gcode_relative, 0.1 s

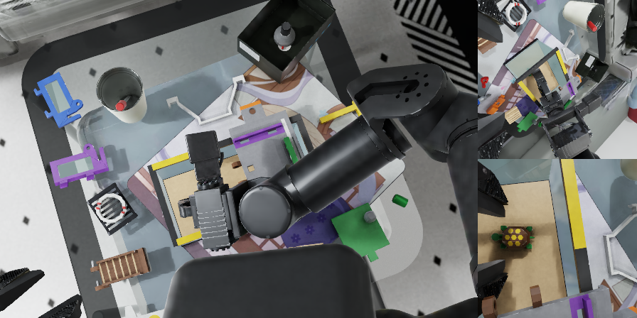R 299 4 62, 25 -4 -97, -15 -99 0, 54. L 225 257 265, 34 -78 -52, -63 -60 49, 82. Camera 130 16 1174, 20 -7 -98, -33 -94 0

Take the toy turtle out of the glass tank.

T1 G91 G1 X2.9 Y0.5 Z-10.7 A0.0 B0.0 C-0.1 S54.3
